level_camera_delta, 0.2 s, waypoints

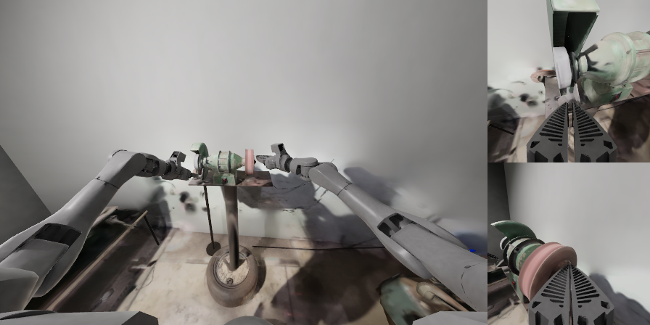R 83 322 791, -54 19 82, 82 -9 57, 0. L -287 412 726, 24 59 77, 96 0 -29, 10. Base. Camera 490, 0 41 91, 100 0 0

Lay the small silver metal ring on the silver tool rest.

R499500504501499499500 L497498503501499500497 B500500500
